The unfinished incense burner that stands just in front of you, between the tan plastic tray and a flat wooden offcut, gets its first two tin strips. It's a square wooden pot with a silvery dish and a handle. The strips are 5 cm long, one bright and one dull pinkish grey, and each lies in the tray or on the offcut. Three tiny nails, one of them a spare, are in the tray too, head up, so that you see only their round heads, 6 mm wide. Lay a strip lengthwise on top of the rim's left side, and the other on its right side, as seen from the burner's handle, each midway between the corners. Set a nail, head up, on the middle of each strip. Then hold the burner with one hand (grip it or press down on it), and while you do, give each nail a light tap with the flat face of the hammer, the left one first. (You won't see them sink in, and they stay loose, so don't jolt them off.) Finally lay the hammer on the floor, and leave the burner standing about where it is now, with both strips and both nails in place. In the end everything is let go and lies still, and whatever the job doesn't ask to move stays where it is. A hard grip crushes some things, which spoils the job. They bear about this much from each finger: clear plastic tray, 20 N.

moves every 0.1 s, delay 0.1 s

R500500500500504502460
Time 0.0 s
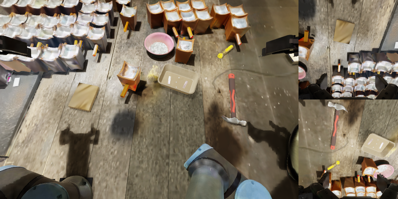C565 R595590325499588548400499498087 L414590325500588548400500499087

R500500500500508504460
R500500500500511506460
R500500500500511506460
R500500500500510506465
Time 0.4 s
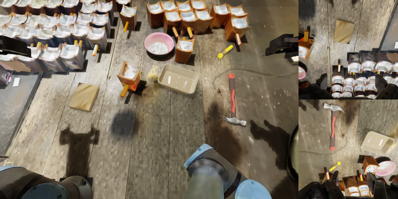C565 R595590326499587549401494509047 L414590325500588548400500499087

R500501500499511506473
R500501500500507504487
R500500500500503502500
hold
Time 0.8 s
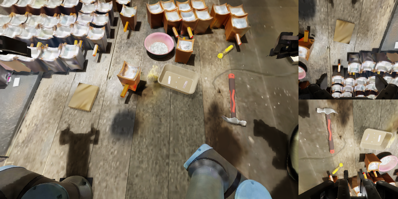C565 R595590325499588548402488519019 L414590325500588548400500499087

hold
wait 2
R500502503499500501500
R500510512497500502500
R498522525494500504500
